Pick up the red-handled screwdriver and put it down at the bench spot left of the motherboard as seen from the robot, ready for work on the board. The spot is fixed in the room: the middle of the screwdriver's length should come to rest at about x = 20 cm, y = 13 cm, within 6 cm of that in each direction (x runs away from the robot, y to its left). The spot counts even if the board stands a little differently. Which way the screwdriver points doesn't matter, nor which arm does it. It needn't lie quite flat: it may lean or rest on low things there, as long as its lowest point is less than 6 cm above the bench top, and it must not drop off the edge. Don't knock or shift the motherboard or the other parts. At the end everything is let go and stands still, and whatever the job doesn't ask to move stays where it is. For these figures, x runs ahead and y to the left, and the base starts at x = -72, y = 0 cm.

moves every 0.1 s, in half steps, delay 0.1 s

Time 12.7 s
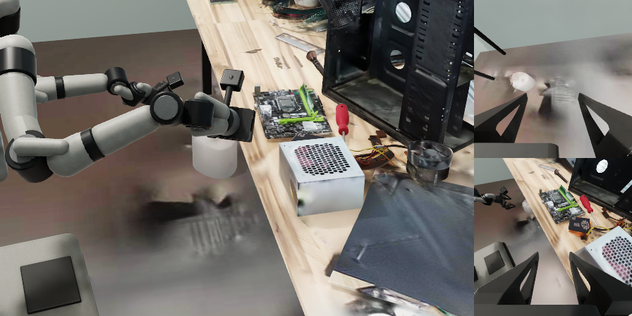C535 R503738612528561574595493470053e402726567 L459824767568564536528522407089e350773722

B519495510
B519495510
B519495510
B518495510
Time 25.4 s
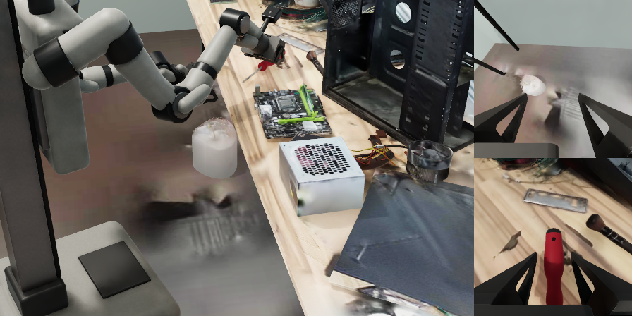C535 R527767746541570558583497445059e463750656 L481824799560564549546522414089e382773733

R475396463514500496500
R468398447516500496500
R480450458508502498500
R498498480
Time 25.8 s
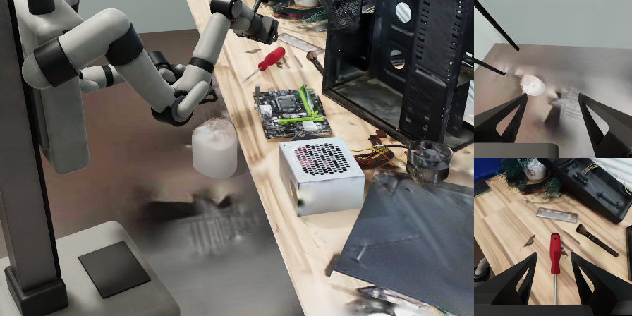C535 R522747740542563565584499446059e463751655 L481824799560564549546522414089e382773733

R503510495
R503504495
R502502497
R502502497
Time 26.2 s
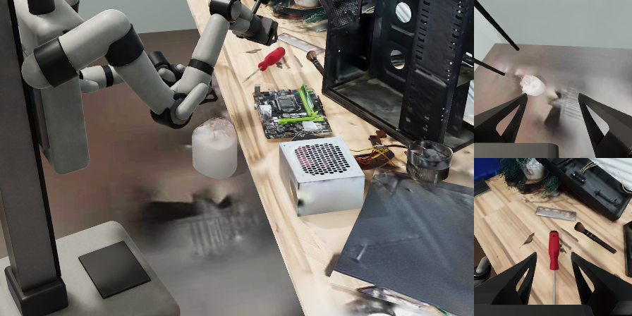C535 R522747739542564565584500445059e462752654 L481824799560564549546522414089e382773733

hold
hold
hold
hold
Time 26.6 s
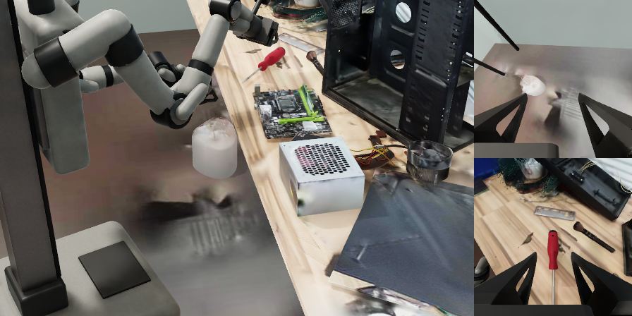C535 R522748738543564564583499445059e462752654 L481824799560564549546522414089e382773733

hold
hold
hold
hold
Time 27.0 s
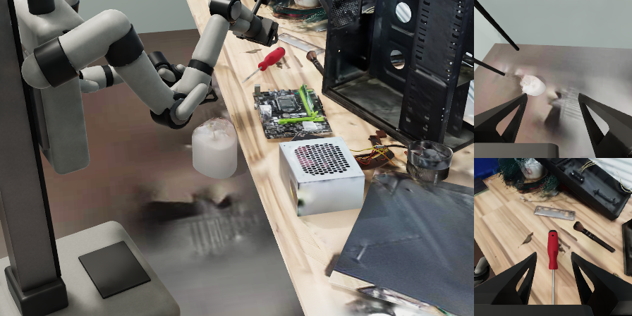C535 R522748738543564564583499445059e462752654 L481824799560564549546522414089e382773733

hold
hold
hold
hold
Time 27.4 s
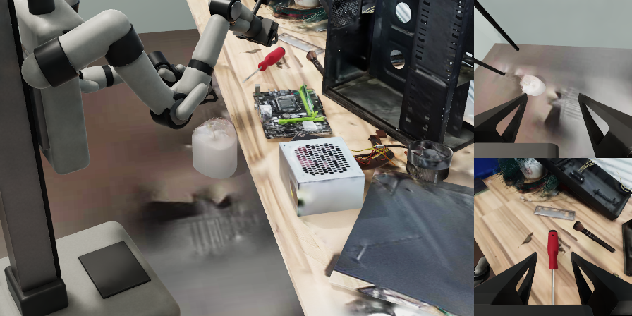C535 R522748738543564564583499445059e462752654 L481824799560564549546522414089e382773733

hold
hold
hold
hold
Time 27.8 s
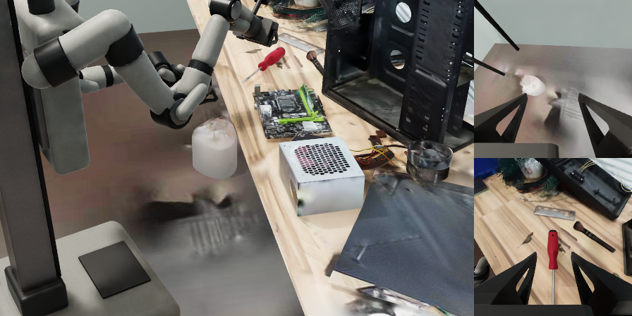C535 R522748738543564564583499445059e462752654 L481824799560564549546522414089e382773733

done
